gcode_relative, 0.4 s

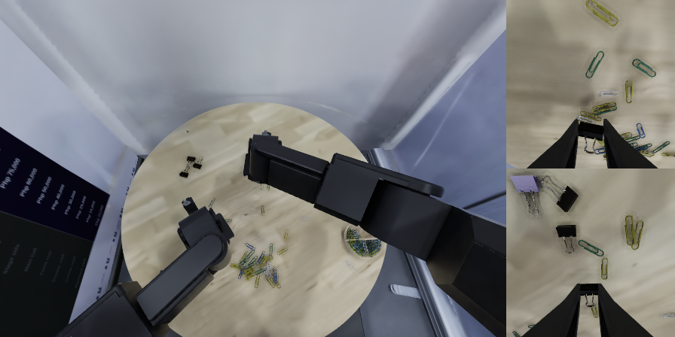R 513 5 45, -1 0 -100, -10 -100 0, 18. L 328 132 47, -1 -1 -100, 58 -82 0, 25. Base. Camera 218 25 647, 49 1 -87, 1 -100 -1

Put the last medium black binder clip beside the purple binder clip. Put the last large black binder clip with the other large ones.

T1 G91 G1 X24.2 Y13.6 Z5.7 A0.2 B-0.7 C10.0 S2.2
T2 G91 G1 X31.8 Y2.3 Z9.4 A-1.6 B-0.4 C-8.8 S14.8
